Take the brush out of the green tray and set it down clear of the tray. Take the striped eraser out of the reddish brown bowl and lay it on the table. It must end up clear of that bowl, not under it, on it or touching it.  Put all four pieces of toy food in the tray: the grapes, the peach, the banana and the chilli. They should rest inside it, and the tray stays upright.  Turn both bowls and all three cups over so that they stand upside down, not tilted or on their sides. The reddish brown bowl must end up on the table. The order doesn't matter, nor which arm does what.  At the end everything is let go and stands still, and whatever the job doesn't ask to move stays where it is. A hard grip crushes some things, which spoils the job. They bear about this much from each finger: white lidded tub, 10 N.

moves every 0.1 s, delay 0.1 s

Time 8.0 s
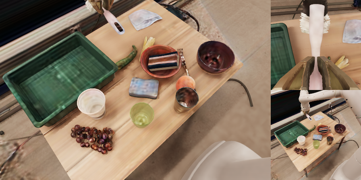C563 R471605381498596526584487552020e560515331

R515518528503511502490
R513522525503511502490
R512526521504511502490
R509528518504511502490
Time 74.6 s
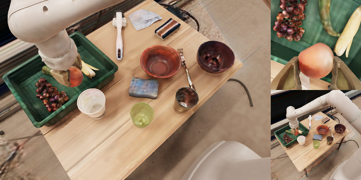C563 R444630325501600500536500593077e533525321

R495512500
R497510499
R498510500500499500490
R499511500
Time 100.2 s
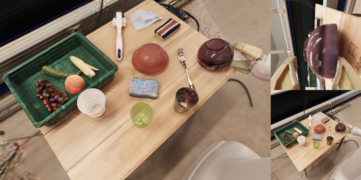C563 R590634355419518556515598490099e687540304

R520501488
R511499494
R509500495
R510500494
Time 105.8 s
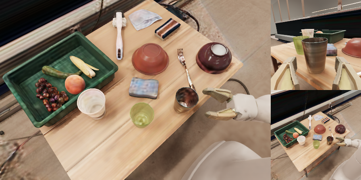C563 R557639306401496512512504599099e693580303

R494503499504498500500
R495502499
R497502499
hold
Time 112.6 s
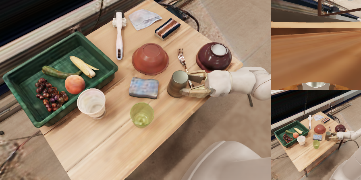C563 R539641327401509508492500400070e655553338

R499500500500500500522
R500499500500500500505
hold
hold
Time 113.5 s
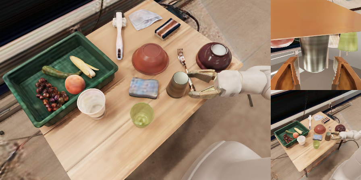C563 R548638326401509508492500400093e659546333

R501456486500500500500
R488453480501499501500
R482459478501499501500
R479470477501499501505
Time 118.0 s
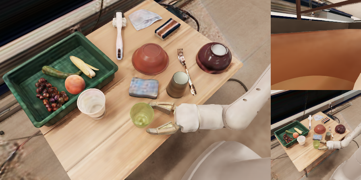C563 R508643295400506503497500400099e635587346

R494500501
R494500501
R495500501
R497500500500500500460
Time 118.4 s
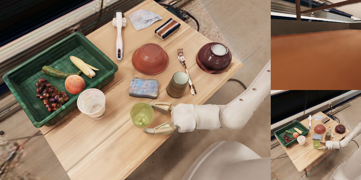C563 R505644295400506503497500400099e633588347

R498499500500500500460
R499499501500501500460
R499499501500501500460
R499499499500500500460
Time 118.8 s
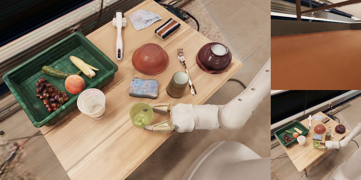C563 R505644296400506503497500400073e632588347

R500499499500500500460
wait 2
R498488499503498500490
R496478498506497500490
R487471494511494500490
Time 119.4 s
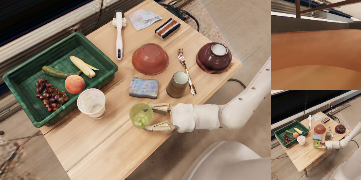C563 R504642295400507502498503400073e630585348

R480471490514492500490
R475477486514492500490
R473485484514492500490
R472491483513492500490e460488507
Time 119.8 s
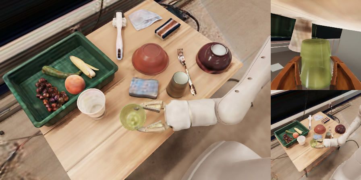C563 R497633291400508494508521403073e619573351

R471493485513493501490e461491505
R483496490530494502490
R494498496548494504490
R499499496553493504490
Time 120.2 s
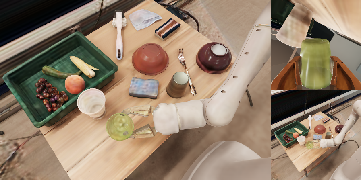C563 R488630287401509488514556418073e602567352

R499499496553494505490
R499499496552494505490e462482496
R499500496552494504490e466484495
R499499499553494504490
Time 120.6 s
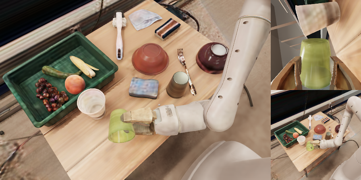C563 R489630285401510488511598486073e585557351

R499499497553494504490
R498499497552494505490
R499500497552494505490e471492493
R499499498552494505490e475492493
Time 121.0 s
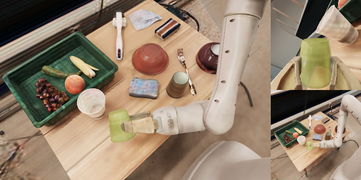C563 R488631285401511489502578562073e570552348

R500499499552495505490
R488500492535493504490
R477501485517492501490
R472501484513493502490
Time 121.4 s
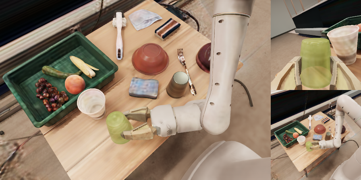C563 R486632283401511487491528595073e560549345

R473504485513493502490e477500491
R485504490507495501490e488502496
R489507494506496501490
R487511493508496501490
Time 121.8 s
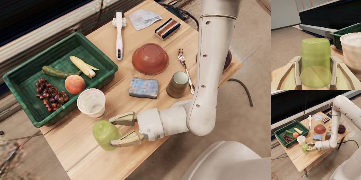C563 R478633278403511481482514597073e551549341

R486511492507496501490
R493507494504497501490
R497507497503498500490
R498509499503498500490
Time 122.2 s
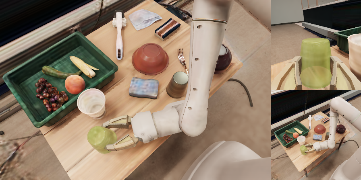C563 R474637276403511477477505597073e546551339

R497509499
R498508499502499500490
R498506498
R498505499502499500490
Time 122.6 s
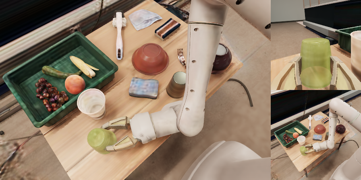C563 R473640275404512476476502597073e544552339

R499505499
R499506499502499501490
R499504499
R499502500500500500524
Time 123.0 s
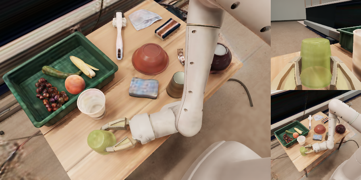C563 R472642275404512475474500597073e543554338

R499501500500500500524
R499501500500500500520
hold
hold
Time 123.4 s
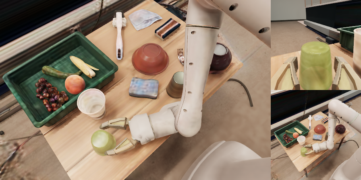C563 R472642275404512475474500597095e543554338

hold
R512496503
R524493506
R530490511500502500500
R530489511
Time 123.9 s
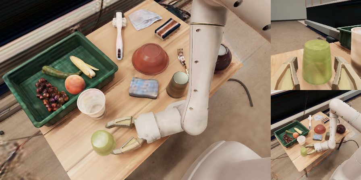C563 R478641276404512474474500597095e546553340

R521490520500507501506
R512490530501511502506e530500512
R504493533500512501511e527501511
R499495535500513501508
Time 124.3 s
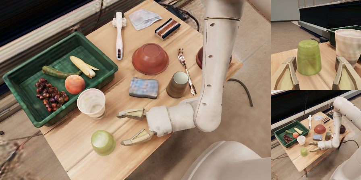C563 R485638284402511484484499599102e555552344

R497496521500508501505
R495497517500506501507
R493498520500508501506
R493498520500508500500
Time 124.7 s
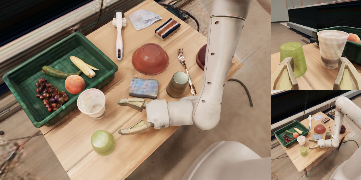C563 R483637293401510496496499600112e559553346

R497499511499504500500
R495498508500504501500
R493499509500505501500
R494500507500504500500
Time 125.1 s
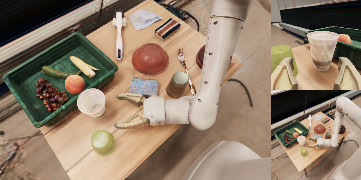C563 R481637298401510504504500600113e560553346

R495500506
R495499505500502500500
R495500504500503500500e503504502
R496499504e503505502
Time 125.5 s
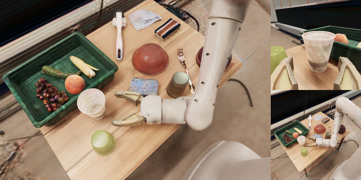C563 R479637300401510507507499600113e560554346

R497500505499502501500
R497500506500503501500
R499501503
hold
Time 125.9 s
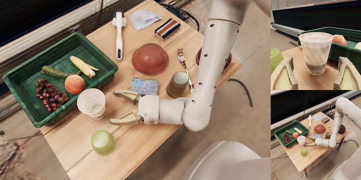C563 R477637301401509510510499599113e560556346

hold
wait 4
R490501502
R481503503
R480504501
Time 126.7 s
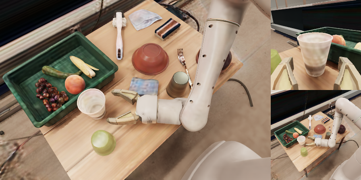C563 R475637302401509511511500599113e559556346

R490503500
R492502500
R490503501
R490503500
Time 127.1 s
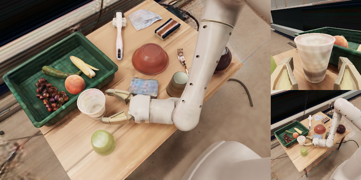C563 R470638303401509511511499599113e556557345

R492503500
R494502500
R495502499
R495502499
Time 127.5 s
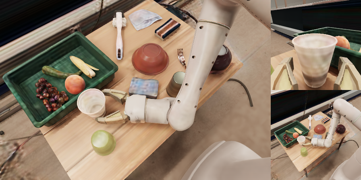C563 R466639303401509511511499599113e554557344

R496502499
R498502500500499499495
R499502500500499499495
R499500500500500500495
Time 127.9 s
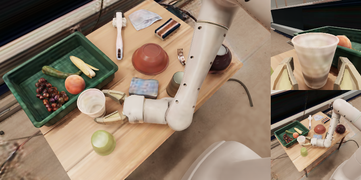C563 R465640303401509511511500599110e554557344

R498498500500500500495
R498499500500500500495
R498498499500500500495
R498499499500500500495
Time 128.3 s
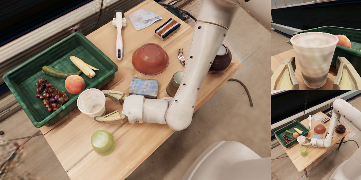C563 R465640303401510511511500599104e554557344

R498499499500499501495
R498499499500499501495
R499500499500500500495
R499500499500500500495
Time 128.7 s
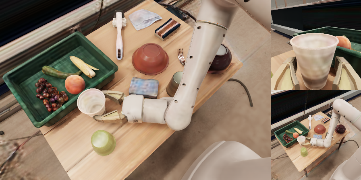C563 R465639303401509511511500599098e553557344

R499500499500499500495
R500500499500499500495
R500500499500500500495
R500499499500500500495
